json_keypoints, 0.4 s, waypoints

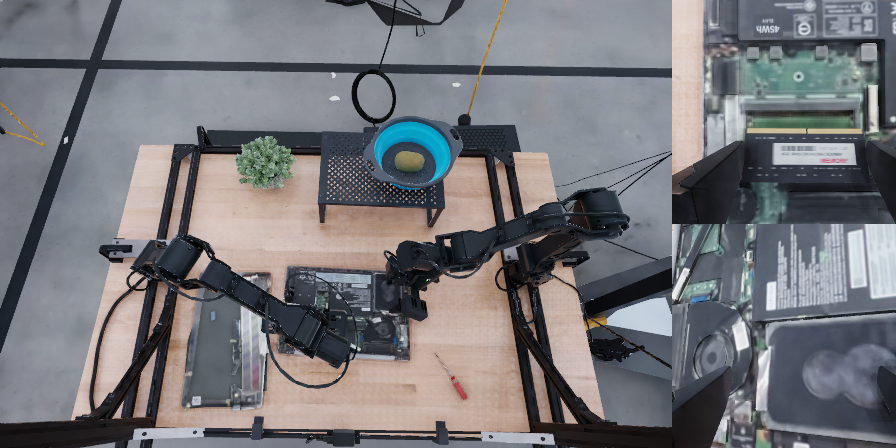R -66 -122 40, -27 53 -80, 94 -3 -33, 79. L -119 86 40, 35 -2 -94, -6 -100 0, 67. Camera -313 19 1049, 40 0 -92, 1 -100 0
{"right": {"points": [-33.7, -186.1, 136.6, -112.6, -120.7, 56.9, -19.3, -123.2, 24.0]}, "left": {"points": [-161.4, 88.7, 152.8, -121.8, 43.1, 40.4, -116.8, 129.6, 40.5]}}

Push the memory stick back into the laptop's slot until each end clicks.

{"right": {"points": [-34.3, -185.0, 134.5, -112.3, -124.3, 50.2, -18.0, -130.0, 17.9]}, "left": {"points": [-156.2, 89.1, 148.6, -117.9, 50.6, 35.2, -113.7, 125.8, 36.1]}}
